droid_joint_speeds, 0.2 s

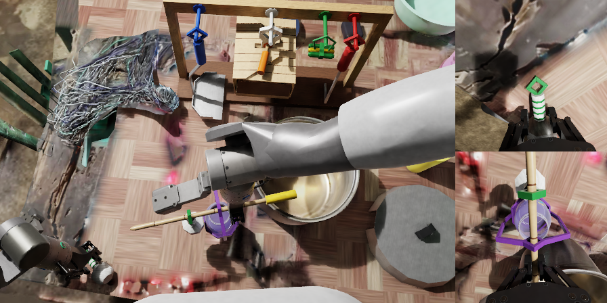R joints 105 5 -128 -101 79 50 16, 301 5 188, 0 0 -100, 98 18 0, 9. L joints 0 72 44 -103 -147 13 51, 213 330 28, -4 -15 -99, 74 -66 7, 29. Camera 127 20 967, 35 -1 -94, -2 -100 0

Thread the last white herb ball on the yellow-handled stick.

[0.00, 0.00, 0.00, 0.00, 0.00, 0.00, 0.00, 1.00, 0.23, -0.21, -0.28, 0.15, 0.18, 0.11, 0.01, 0.59]
